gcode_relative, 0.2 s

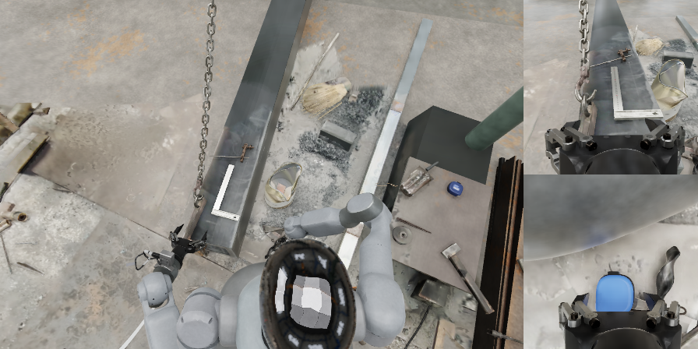R 284 -48 29, -15 6 -99, 34 94 0, 82. L 303 337 404, 79 -21 -58, -27 -96 -1, 97. Camera 19 57 1546, 41 2 -91, 1 -100 -2

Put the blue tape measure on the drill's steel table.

T1 G91 G1 X-0.6 Y0.6 Z-3.8 A0.1 B0.2 C-0.2 S81.1
